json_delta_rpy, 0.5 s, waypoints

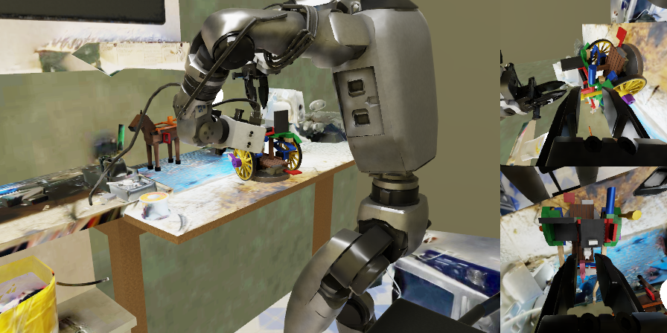R 255 31 166, -19 3 -98, 28 96 -3, 20. L 195 132 120, 13 -96 -25, 6 26 -97, 26. Camera -363 749 302, 64 -71 -29, -74 -67 0

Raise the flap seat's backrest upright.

{"right": {"position": {"x": 1.1, "y": 11.0, "z": 0.0}, "rotation": {"roll": -1.0, "pitch": -1.5, "yaw": 0.9}, "grip": 0.26}, "left": {"position": {"x": -4.6, "y": 2.1, "z": -4.0}, "rotation": {"roll": 0.0, "pitch": 1.4, "yaw": 0.3}}}
